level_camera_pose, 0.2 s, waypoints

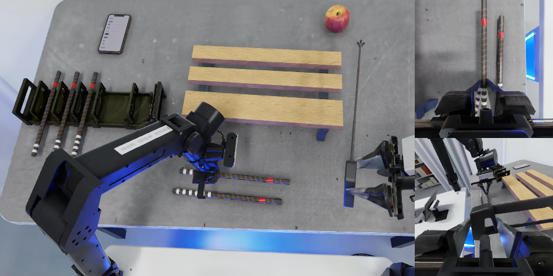R 229 698 217, -88 46 11, 24 24 94, 56. L -53 825 277, 27 96 -6, -13 -3 -99, 12. Camera 863, -8 91 41, 100 9 0
R557675304412546511524524594056 L487706319527596494487497401012

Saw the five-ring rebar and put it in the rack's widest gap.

R557675304412546511524524594016 L491695332529596496487499401000
